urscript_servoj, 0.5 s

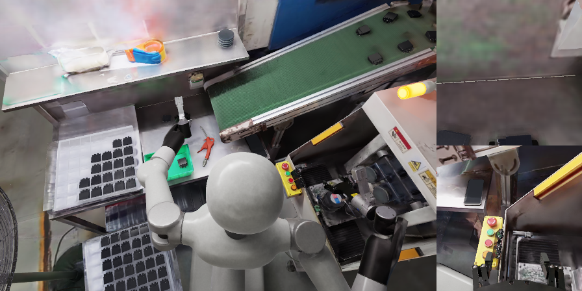R joints -71 31 83 -127 50 34 54, 252 -433 243, 76 29 -58, 37 -93 2, 69. L joints -62 23 77 -37 -92 12 29, 716 315 17, 77 23 -60, 28 -96 0, 55. Camera -117 42 1224, 47 3 -88, 5 -100 -1
servoj([-1.2380, 0.5368, 1.4499, -2.2245, 0.8659, 0.5942, 0.9443]) # right
rq_move(0) # right
servoj([-1.0860, 0.3982, 1.3518, -0.6409, -1.6097, 0.2053, 0.5060]) # left
rq_move(54) # left

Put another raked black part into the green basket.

servoj([-1.0888, 0.7121, 1.3500, -1.1244, -1.6217, 0.3251, 0.5523]) # left
rq_move(204) # left
